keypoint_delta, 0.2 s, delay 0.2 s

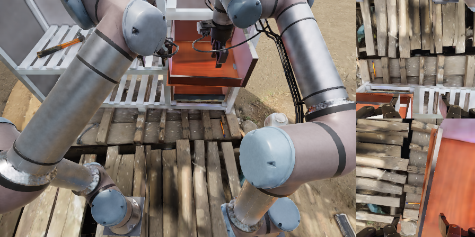R 146 492 634, 1 100 4, -15 -4 99, 59. L -94 405 518, 1 98 20, -100 0 3, 63. Camera 1076, -2 82 57, 100 3 0

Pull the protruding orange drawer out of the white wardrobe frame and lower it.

R477570527485497495511504487 L534535521503503485494503485
